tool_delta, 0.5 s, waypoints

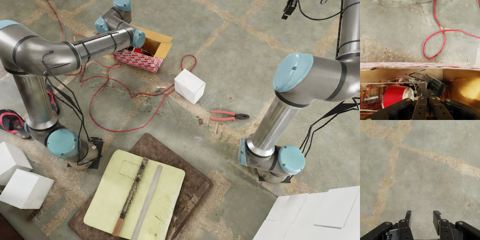R 492 737 829, 0 100 0, -36 0 -93, 42. L -295 1004 859, -16 99 6, -92 -17 35, 3. Camera 1099, 1 93 38, 100 -1 0

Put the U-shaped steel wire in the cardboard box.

R500500500500500500499 L501500502500500500513
